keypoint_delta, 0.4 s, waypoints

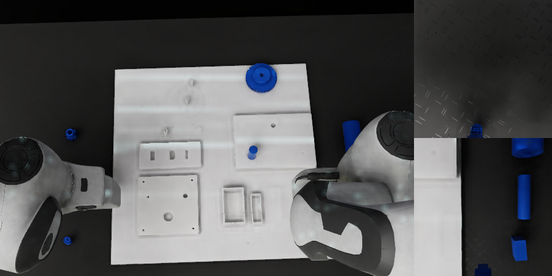R 236 901 207, -1 100 -4, 100 1 4, 8. L -249 974 206, 1 100 0, 100 -1 5, 32. Camera 1006, 0 95 33, 100 0 0

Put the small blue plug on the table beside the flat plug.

R546517458508500508495500508 L519467505501501502492500500
